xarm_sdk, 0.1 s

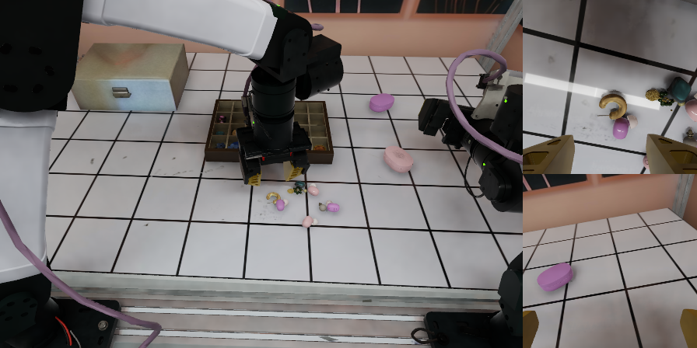R 362 -337 101, 97 -11 -23, -13 -98 -11, 93. L 234 1 58, 1 -1 -100, 25 -97 1, 41. Camera -151 4 468, 69 3 -72, 3 -100 -1
right.set_servo_cartesian([361.7, -337.3, 100.6, -154.0, -75.5, -33.1])
right.set_gripper_position(850)
left.set_servo_cartesian([234.0, 1.1, 58.3, 179.5, -0.3, 14.8])
left.set_gripper_position(376)

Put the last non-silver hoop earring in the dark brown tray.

right.set_servo_cartesian([361.7, -337.2, 100.6, -153.6, -75.5, -33.4])
left.set_servo_cartesian([233.9, 1.2, 56.4, 179.7, -0.4, 14.0])
left.set_gripper_position(378)
